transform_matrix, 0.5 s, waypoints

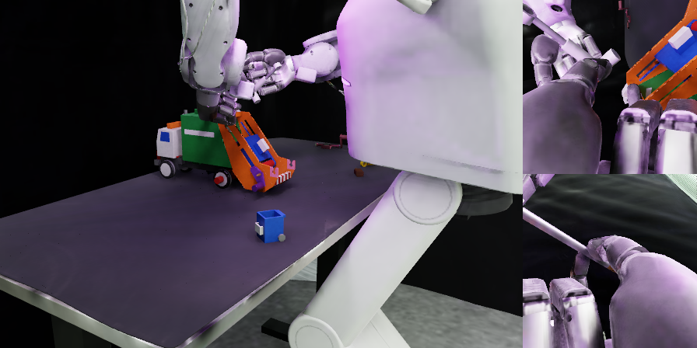R 443 27 292, 6 99 14, -76 -4 64, 4, tips -34 -88 193, -31 -98 191, -18 -75 99, 1 -78 91, 19 -87 80. L 390 73 218, -18 -93 -33, 76 9 -65, 29, tips -44 77 197, -42 114 197, -17 75 101, 3 76 93, 21 82 84. Camera -227 922 338, 54 -80 -26, -83 -56 0
right matrix: -0.642 -0.764 0.063 0.443 0.147 -0.041 0.988 0.027 -0.752 0.644 0.139 0.292; gripper: 0.004; thumb: -0.034 -0.088 0.193; index: -0.031 -0.098 0.191; middle: -0.018 -0.075 0.099; ring: 0.001 -0.078 0.091; little: 0.019 -0.087 0.080
left matrix: -0.630 0.756 -0.177 0.390 0.365 0.087 -0.927 0.073 -0.686 -0.648 -0.330 0.218; gripper: 0.029; thumb: -0.044 0.077 0.197; index: -0.042 0.114 0.197; middle: -0.017 0.075 0.101; ring: 0.003 0.076 0.093; little: 0.021 0.082 0.084

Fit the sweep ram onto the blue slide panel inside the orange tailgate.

right matrix: -0.650 -0.757 0.057 0.444 0.192 -0.092 0.977 0.025 -0.735 0.646 0.205 0.324; gripper: 0.000
left matrix: -0.629 0.756 -0.179 0.391 0.368 0.086 -0.926 0.074 -0.685 -0.648 -0.332 0.219; gripper: 0.032; index: -0.042 0.113 0.197
